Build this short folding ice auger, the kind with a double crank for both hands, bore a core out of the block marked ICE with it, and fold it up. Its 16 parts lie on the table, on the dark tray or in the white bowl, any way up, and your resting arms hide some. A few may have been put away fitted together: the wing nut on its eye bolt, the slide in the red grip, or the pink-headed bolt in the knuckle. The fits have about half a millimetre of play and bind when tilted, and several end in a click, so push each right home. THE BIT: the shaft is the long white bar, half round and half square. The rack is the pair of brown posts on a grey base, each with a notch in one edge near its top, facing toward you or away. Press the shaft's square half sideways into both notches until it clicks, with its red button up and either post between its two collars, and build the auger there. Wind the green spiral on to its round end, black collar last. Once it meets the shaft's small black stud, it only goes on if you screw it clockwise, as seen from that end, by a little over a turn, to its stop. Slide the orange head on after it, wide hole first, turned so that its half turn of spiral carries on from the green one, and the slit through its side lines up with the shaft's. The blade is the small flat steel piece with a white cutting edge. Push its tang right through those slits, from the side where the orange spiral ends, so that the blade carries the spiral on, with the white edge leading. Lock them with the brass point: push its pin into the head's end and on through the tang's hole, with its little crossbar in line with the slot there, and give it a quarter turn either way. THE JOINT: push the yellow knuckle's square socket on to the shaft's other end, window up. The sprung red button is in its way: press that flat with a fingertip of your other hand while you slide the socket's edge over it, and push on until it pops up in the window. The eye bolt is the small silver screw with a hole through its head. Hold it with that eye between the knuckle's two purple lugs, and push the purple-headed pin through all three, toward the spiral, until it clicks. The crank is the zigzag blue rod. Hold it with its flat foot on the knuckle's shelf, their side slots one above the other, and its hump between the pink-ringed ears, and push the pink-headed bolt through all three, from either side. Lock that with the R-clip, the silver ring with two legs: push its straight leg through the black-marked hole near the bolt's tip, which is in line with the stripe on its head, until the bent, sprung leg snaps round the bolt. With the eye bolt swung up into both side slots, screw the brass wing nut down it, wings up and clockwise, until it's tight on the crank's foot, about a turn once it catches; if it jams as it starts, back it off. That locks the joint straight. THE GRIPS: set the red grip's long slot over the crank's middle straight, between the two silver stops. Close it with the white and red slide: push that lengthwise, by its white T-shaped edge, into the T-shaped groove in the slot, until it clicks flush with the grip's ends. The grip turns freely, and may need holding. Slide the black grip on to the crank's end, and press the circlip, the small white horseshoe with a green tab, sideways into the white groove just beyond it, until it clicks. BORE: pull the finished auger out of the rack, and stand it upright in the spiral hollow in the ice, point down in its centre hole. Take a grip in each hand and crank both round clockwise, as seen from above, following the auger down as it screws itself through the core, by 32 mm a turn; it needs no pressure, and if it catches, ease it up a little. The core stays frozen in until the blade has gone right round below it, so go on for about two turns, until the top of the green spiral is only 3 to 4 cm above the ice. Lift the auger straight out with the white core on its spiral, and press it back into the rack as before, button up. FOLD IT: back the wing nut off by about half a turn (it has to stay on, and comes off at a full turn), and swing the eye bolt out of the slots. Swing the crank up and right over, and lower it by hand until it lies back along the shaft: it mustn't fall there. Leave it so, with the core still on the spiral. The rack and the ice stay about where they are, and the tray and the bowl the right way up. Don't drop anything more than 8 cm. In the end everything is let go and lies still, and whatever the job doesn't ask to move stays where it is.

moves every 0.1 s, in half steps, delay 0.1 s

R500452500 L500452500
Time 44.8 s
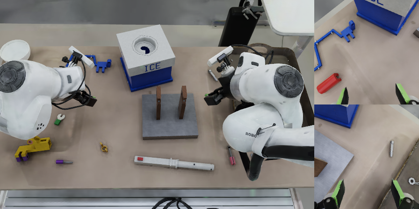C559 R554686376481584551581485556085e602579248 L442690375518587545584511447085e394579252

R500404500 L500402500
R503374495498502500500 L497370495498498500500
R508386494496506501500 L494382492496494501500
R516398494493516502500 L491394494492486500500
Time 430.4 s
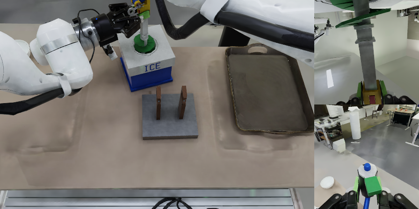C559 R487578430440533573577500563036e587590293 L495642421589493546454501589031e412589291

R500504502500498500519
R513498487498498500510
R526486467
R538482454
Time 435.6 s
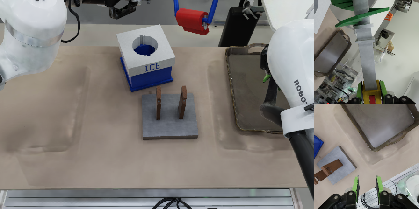C559 R576638341500599514578508438031e572595215 L498605392580544542517418554031e396579261

R531584431470528503500 L500520475533526549490
R518548459483516502500 L502518474532528547490
R503512488 L500520475530530546490
R496490501 L499522477528534546490
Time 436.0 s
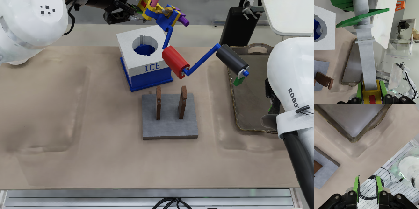C559 R580649333500600500570500428031e571596214 L498610386571559538551419530031e396579259

R499500496 L501522478526536545490
L501524480525538543490
L502526482525540541490
L503530480523542541490
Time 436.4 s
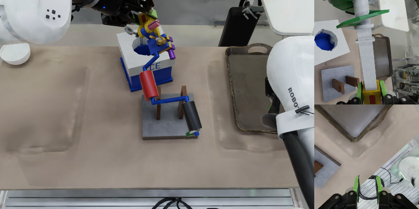C559 R580648333500600500570500428031e571596214 L498617379557576531581442492031e397579259

L503530480521544540490
L505532479517546539490
L503534478515548539490
L503540478513550538490
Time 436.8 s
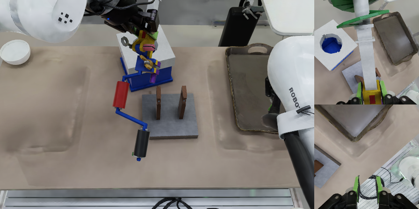C559 R580648333500600500570500428031e571596214 L498625373543587523585471456031e399579261

L506542477512550536490
L506546477509552533490
L504548476507552532490
L503558472505554532490
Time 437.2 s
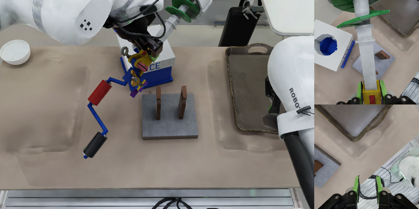C559 R580648333500600500570500429031e571596214 L498636366526595515565494424031e403579265

L505562470503554532490
L506576466499554529490
L504584466497554528490
L505596462495548521490
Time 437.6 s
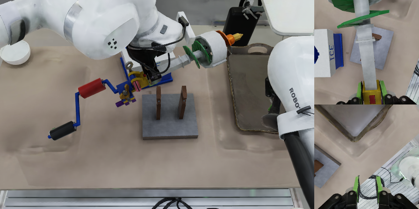C559 R580648333500600500570500429031e571596214 L499653358509599506528503404031e408581269

L505600460495542519490
L505604462497530512490
L506604465498520508490
L503576488500512502490
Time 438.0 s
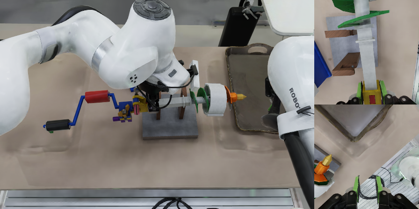C559 R580648333500600500570500429031e571596214 L499675348499600500505500400031e412582271

L501544513
L501508539
L499500545
L503498530
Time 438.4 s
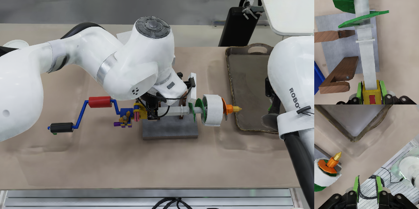C559 R580648333500600500570500429031e571596214 L499681352499600501504501400031e414583274

L503498511
hold
hold
hold
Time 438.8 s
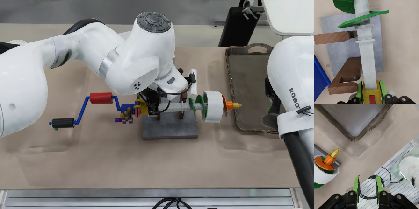C559 R580648333500600500570500429031e571596214 L499681353499600500503500400031e415583275

hold
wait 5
L501500513501498502490
L502498527501494502490
L501498529
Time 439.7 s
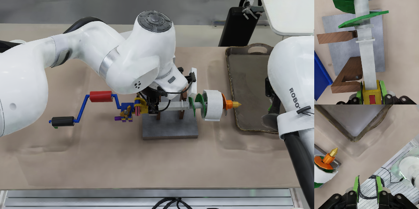C559 R580648333500600500570500429031e571596214 L500680356498600502505502400031e415584276

L499500522
L500502516
L498502524
L500502525
